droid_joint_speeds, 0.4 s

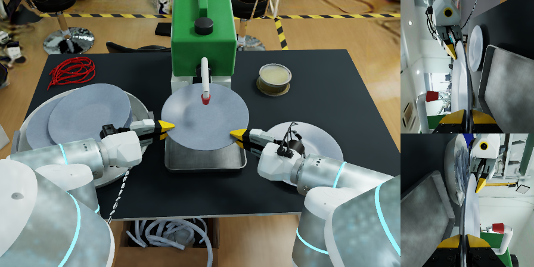R joints -59 99 -59 135 -35 96 -117, 623 -74 138, 55 80 -24, 15 19 97, 3. L joints 67 92 52 133 17 83 129, 650 99 138, 44 -87 -21, -10 19 -98, 4. Camera 57 38 845, 63 -2 -78, -2 -100 1

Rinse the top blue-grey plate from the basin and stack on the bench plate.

[0.00, 0.00, 0.00, 0.00, 0.00, 0.00, 0.00, 1.00, 0.00, 0.00, 0.00, 0.00, 0.00, 0.00, 0.00, 1.00]
